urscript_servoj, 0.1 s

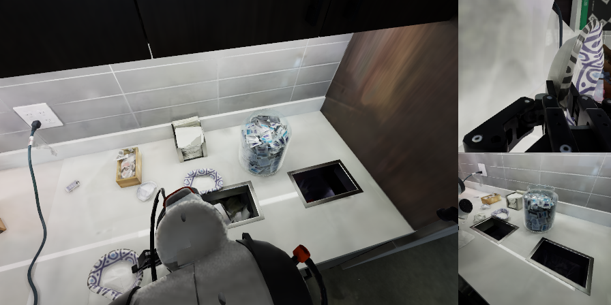R joints 11 10 -5 -148 76 106 -69, 324 264 72, -24 90 -35, -7 35 94, 16. Camera 143 -2 855, 60 -13 -79, -20 -98 0
servoj([0.1975, 0.1805, -0.0849, -2.5915, 1.3184, 1.8502, -1.2009])
rq_move(208)

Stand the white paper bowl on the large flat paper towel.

servoj([0.1968, 0.1870, -0.0884, -2.5942, 1.2117, 1.8467, -1.2417])
rq_move(207)
